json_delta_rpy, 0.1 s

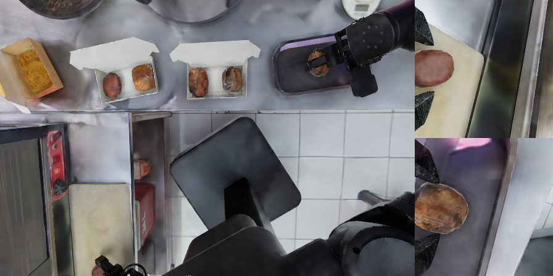R 203 -519 33, 0 0 -100, 18 98 0, 75. L -14 534 29, 16 72 -67, 98 -22 0, 68. Camera 255 -169 875, -7 11 -99, -55 -84 -5

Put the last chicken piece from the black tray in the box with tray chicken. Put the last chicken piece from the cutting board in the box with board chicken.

{"right": {"position": {"x": -0.1, "y": -0.4, "z": -0.2}, "grip": 0.65}, "left": {"grip": 0.58}}
